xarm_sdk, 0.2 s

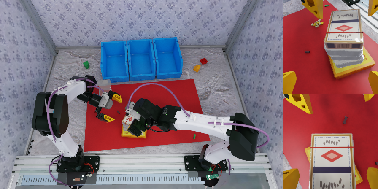R 170 29 132, 29 54 -79, 88 -48 0, 82. L 232 125 114, -24 -84 -48, -92 35 -15, 91. Camera -169 -5 950, 50 0 -86, -1 -100 -1
right.set_servo_cartesian([169.6, 29.0, 131.7, 179.8, -37.7, 61.6])
right.set_gripper_position(747)
left.set_servo_cartesian([231.5, 125.4, 114.4, -162.8, -60.1, -125.8])
left.set_gripper_position(824)

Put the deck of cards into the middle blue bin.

right.set_servo_cartesian([168.6, 29.2, 116.7, 180.1, -37.5, 60.8])
right.set_gripper_position(741)
left.set_servo_cartesian([231.4, 125.4, 114.3, -162.9, -60.1, -125.8])
left.set_gripper_position(807)
